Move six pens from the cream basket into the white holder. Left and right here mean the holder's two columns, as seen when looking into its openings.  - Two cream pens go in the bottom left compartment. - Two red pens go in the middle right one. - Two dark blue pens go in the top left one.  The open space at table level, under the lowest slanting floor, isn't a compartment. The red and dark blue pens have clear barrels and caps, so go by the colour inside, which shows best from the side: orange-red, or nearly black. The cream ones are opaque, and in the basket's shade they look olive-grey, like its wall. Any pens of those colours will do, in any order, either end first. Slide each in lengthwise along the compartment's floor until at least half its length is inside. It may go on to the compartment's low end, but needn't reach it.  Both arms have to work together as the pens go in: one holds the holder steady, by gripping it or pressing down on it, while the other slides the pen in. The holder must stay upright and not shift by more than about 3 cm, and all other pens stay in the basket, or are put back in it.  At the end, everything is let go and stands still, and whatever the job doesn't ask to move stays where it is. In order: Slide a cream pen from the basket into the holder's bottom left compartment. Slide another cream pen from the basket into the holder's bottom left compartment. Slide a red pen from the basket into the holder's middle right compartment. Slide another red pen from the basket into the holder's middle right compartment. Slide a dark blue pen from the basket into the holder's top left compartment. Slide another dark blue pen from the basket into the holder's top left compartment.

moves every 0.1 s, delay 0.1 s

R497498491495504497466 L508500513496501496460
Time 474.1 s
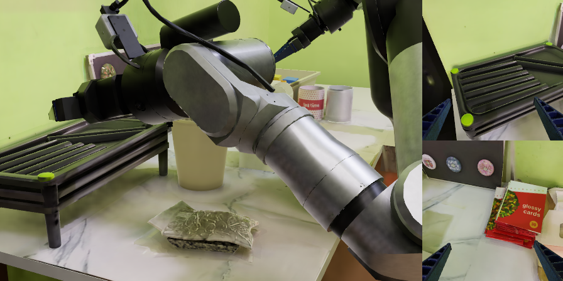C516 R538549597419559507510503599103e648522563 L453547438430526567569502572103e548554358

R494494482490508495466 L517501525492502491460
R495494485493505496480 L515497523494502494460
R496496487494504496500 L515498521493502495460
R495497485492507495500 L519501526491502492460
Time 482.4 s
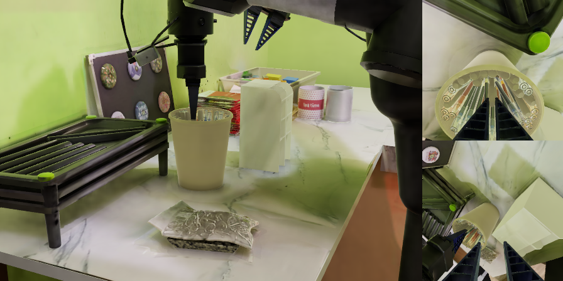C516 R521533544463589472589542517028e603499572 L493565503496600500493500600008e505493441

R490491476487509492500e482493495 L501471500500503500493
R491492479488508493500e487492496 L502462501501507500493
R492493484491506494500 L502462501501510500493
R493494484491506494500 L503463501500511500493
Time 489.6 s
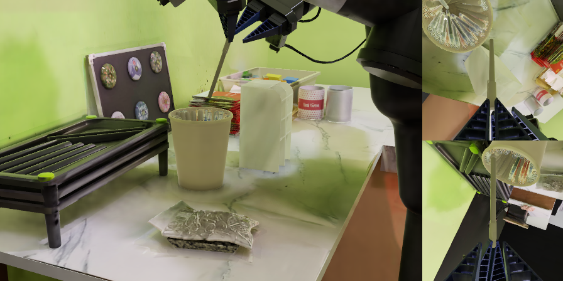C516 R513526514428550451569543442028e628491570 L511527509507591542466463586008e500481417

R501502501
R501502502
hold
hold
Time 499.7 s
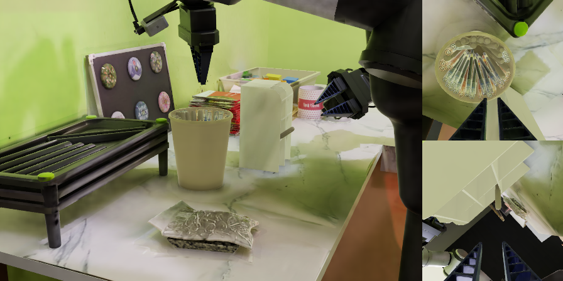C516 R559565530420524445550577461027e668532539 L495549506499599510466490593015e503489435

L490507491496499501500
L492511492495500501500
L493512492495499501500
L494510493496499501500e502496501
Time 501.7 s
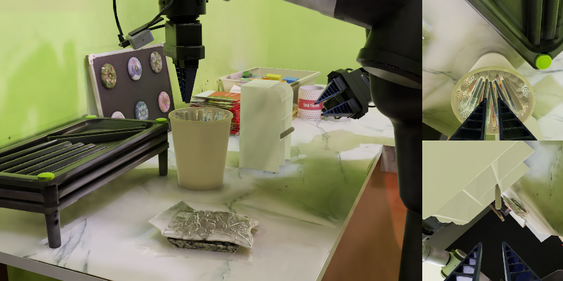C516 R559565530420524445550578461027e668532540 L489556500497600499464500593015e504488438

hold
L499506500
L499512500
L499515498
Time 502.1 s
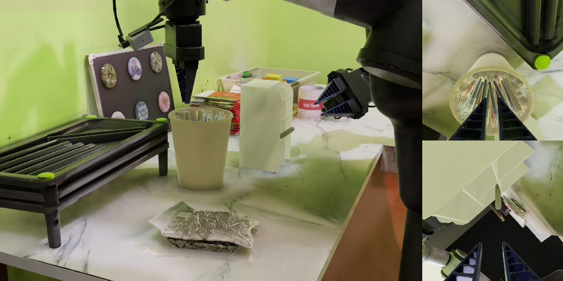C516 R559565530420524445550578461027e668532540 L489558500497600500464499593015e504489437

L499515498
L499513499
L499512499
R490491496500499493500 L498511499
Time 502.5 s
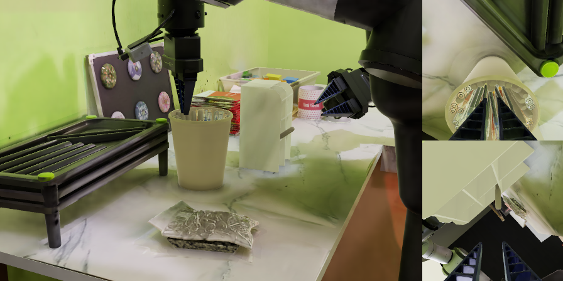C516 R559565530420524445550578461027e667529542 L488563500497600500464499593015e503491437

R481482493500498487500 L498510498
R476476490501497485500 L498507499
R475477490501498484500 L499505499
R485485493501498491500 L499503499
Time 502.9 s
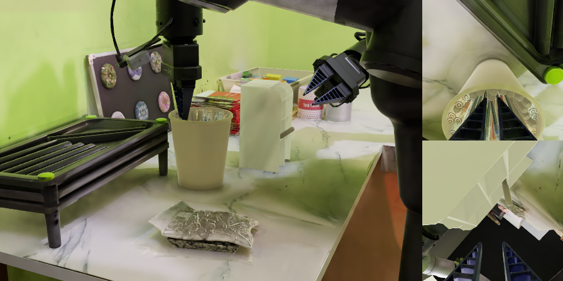C516 R550557527428541443567564461027e662518552 L488566499497600499464499593015e503493437

R485485494501498491500 L499501500499499500485
R478481494500498486500 L500501500499499500485
R483485495501498492500 L500501500500500500493
R483487496501499491500 L500488500500501500493
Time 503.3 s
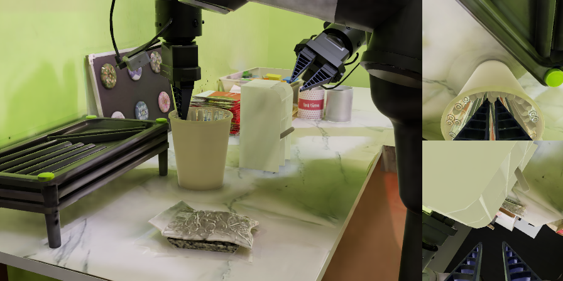C516 R543551524436551442576554464027e650501562 L488566499497600499463500593008e503492437

R477482494500499484500 L500474500500501500493
R474479494501497485500 L501464502502506501494
R478484497501498487500 L502462502503510501494
R482489500502500489500 L503468501502510501494
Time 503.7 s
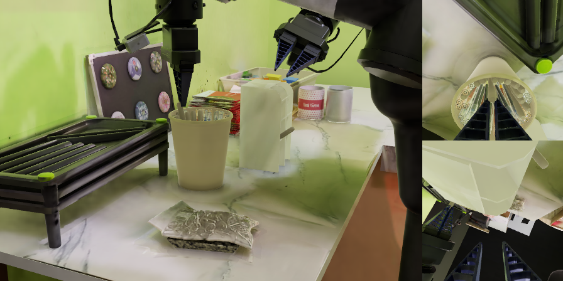C516 R534543521450562439587536466027e632480565 L488554499496600501472498596008e504487436

R483489498501499489500 L505468502503508501494
R481486496500499487500 L506465502505508500494
R481487498501499489500e465486493 L507468502505507500494
R481487498501499490500e468493495 L509469502505505500494
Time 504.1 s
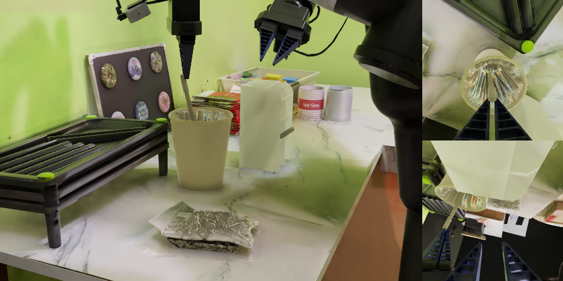C516 R527538519463570440592521468027e614466560 L490542500495600507483492598008e505481433

R480485496500499489500 L512467502505504500494
R480485496500499489500 L511467502506504500494
R479486498500499488500 L519475507507504499494
R478485497500499488500 L524482511507504499494
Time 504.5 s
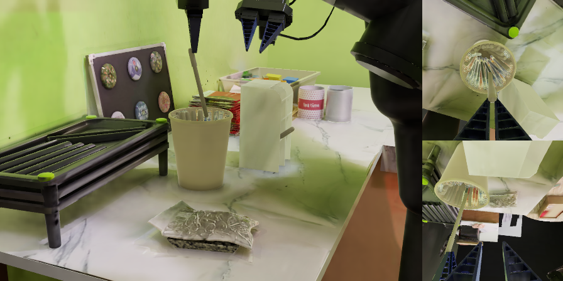C516 R520532517477576439595504470027e599463556 L495530501496599516488484598008e505477430

R480486497500499490500 L524486512506505500494
R484489499500499493500 L520492510505504500494
R487492499500500495500 L517497509504503500494
R490493499500500495500 L514499507503502500494
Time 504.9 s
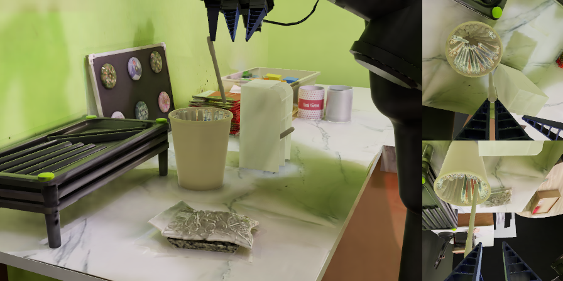C516 R514527516488578439596493471027e587465552 L504527505497597523494477597008e506475428

R492494500500500496500 L511499506
R493496500500500497500e489511502 L509499505502501499494
R494497500500500497500e492512504 L508499505e497507502
R495496499 L507499504502501500494e497507502
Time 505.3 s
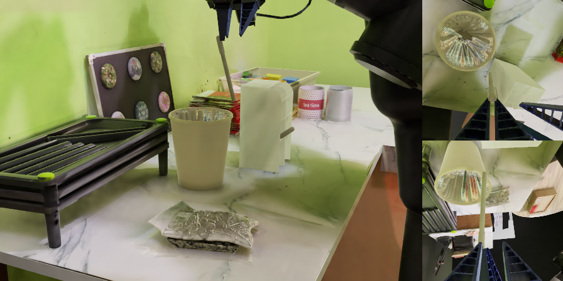C516 R511526515493579439595487472027e581468551 L507526508498597526495474596008e505476428

R495497499500500498500 L508501504
R496497500500500497500 L507500504501501500494
R496498500e492510502 L505499504
R497499501e498509505 L503499502
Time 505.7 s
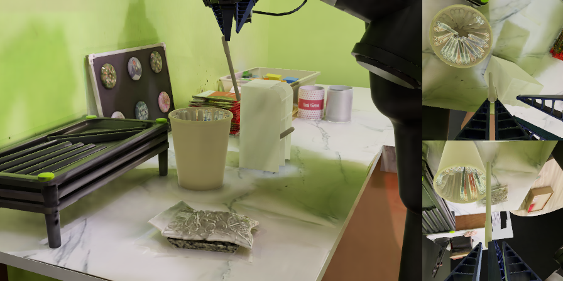C516 R510525515496579439595484472027e577470550 L510527509498596527497473596008e505477429

R499498500 L502499501
hold
R500500502
hold
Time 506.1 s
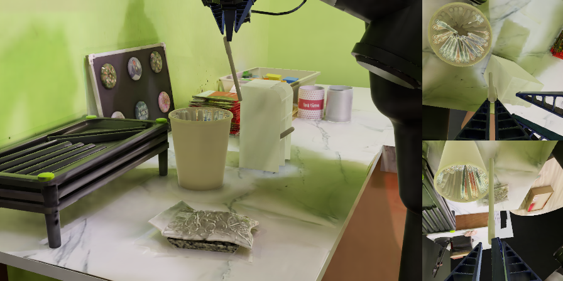C516 R509524515495579438595484472027e577472551 L510527509498596527496473596008e505477429

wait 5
R499508494500501499500
R499516488499501499500
R500521485498501500500
R500521485e504513511
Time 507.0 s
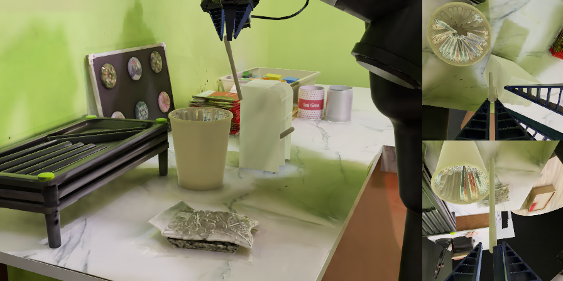C516 R509529511494578438594484471027e578473552 L510527509498596527496473596008e505477429

R501515488e502514510
R500507490
R499503495499500500472
R500501498499500500472
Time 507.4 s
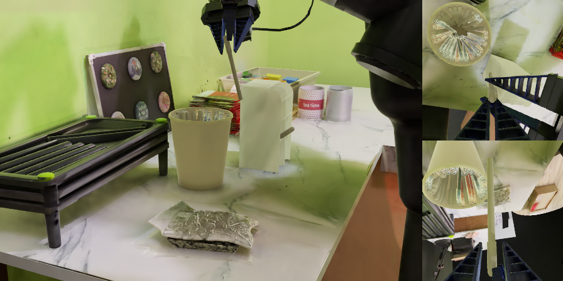C516 R509534508494578437594483471013e579476555 L510527509498596527496473596007e505477429

R500500499500500500486
R500500499500500500493
R500500499500500500493
R500500499500500500493
L499500500501500500514
L499500500501500500508
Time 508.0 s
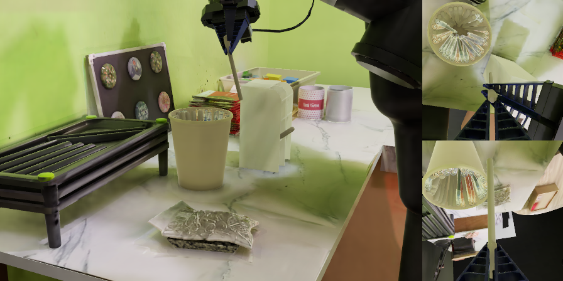C516 R509534508494577437594483471008e579476555 L510527509498596527497473596009e505477429

L500500500500500500505
hold
hold
hold
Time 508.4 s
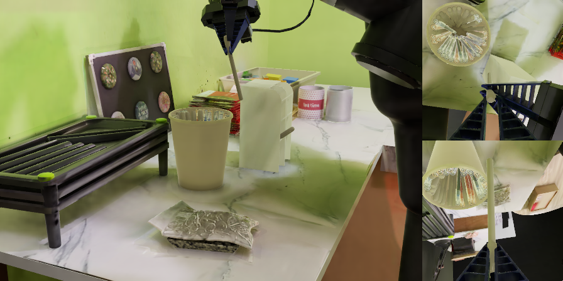C516 R509534507494577437594483471008e579476555 L510526509498596528497472596016e505476429

R500502501 L500491497
R500504501 L500481494
R514508497500499505493 L500481496
R528511493500498511493e543502525 L500489498e500500501
R527508493500498509493e538504521 L500494499e499503501
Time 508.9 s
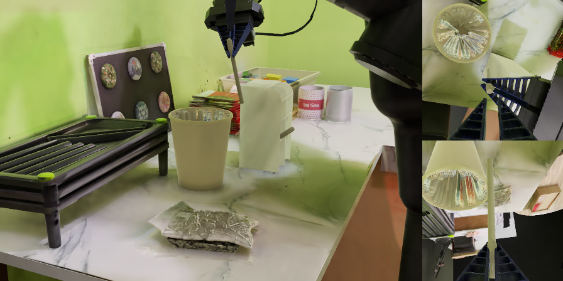C516 R514537507488577437595491471008e586476559 L510520507498596527497472596016e506475428

R528506490499497509493 L504503506502503500500
R532507493500498512493 L506509511504506501500
R533507495500498512493 L508511511503507501500
R535506495500498512493 L510512513503508502500
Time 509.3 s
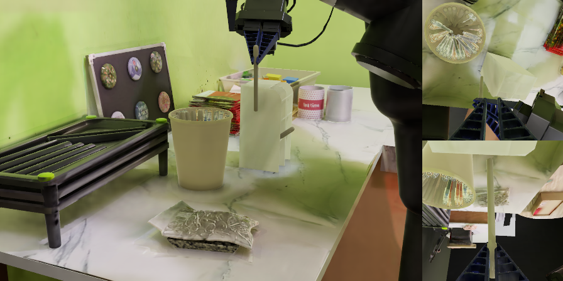C516 R525539505477574437596506473008e605477566 L512523510499595531503469595016e505477429

R536505497501498513493 L511515517505509502500
R531504498501498511493 L510514515504508502500
R530504499501499512493 L511514515504509502500
R533504502501499514493 L513516518505510502500
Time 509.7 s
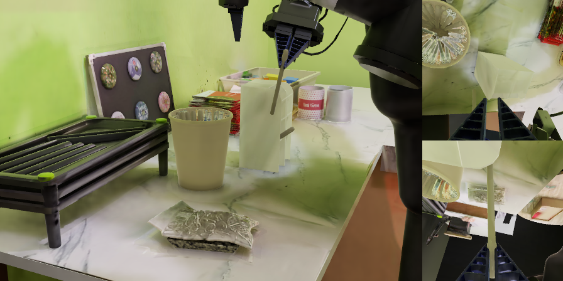C516 R538540504465569437594525475008e625480567 L516528517500593537516463592016e504481431

R528504502501499511493 L510514514504508501500e497515507
R527506504501499512493 L510514515504509502500e497517508
R531507507502499515493 L513517520506511503500
R523506504501500509493 L511513514504508501500
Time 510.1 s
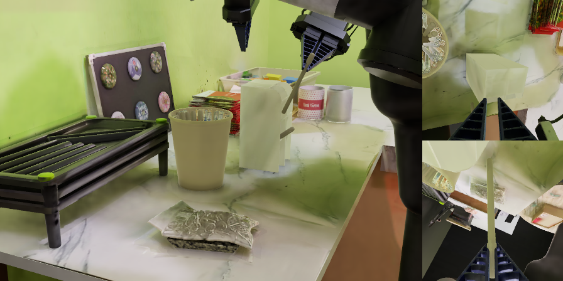C516 R550542507452562438587545478008e645485562 L520534525502590544530457585016e503487434

R520508505501500510493 L511514513504508501500
R525511510502499516493 L513518520506511503500
R525516513501499516493 L515522519505511503500
R520517511501499514493 L512519515504509502500
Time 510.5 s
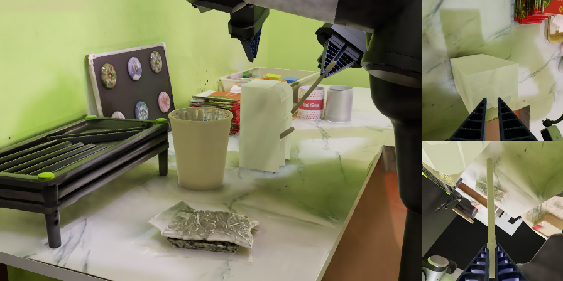C516 R559546510442553438576563482008e661491554 L525541532506586550542453577016e503492436

R513514509500500510493e519520485 L508514510503507501500
R508512507500500507493e511518492 L507514506502503500500
R504511507501499507493 L506514505
R504510506500500505493 L506513503
